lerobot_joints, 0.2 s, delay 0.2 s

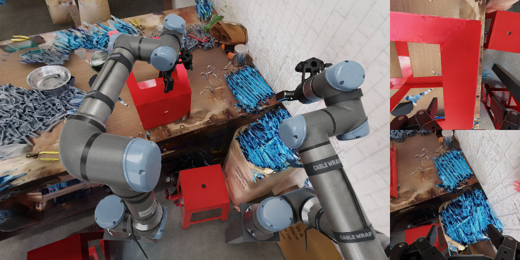R joints -72 -54 -112 -77 81 15, 378 -368 414, 47 -2 -88, 1 -100 3, 87. L joints -99 -99 -82 -91 103 60, 530 143 318, 1 23 -97, -94 -33 -9, 87. Camera -152 8 1061, 51 -1 -86, 1 -100 2
{"right_j1.pos": -72.0, "right_j2.pos": -54.4, "right_j3.pos": -111.9, "right_j4.pos": -77.5, "right_j5.pos": 80.8, "right_j6.pos": 14.6, "right_grip.pos": 100, "left_j1.pos": -99.5, "left_j2.pos": -98.6, "left_j3.pos": -82.2, "left_j4.pos": -90.6, "left_j5.pos": 103.0, "left_j6.pos": 60.4, "left_grip.pos": 99}

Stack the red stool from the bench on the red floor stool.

{"right_j1.pos": -72.0, "right_j2.pos": -54.4, "right_j3.pos": -111.9, "right_j4.pos": -77.5, "right_j5.pos": 80.8, "right_j6.pos": 14.6, "right_grip.pos": 100, "left_j1.pos": -98.8, "left_j2.pos": -98.9, "left_j3.pos": -86.4, "left_j4.pos": -86.0, "left_j5.pos": 103.1, "left_j6.pos": 61.1, "left_grip.pos": 99}
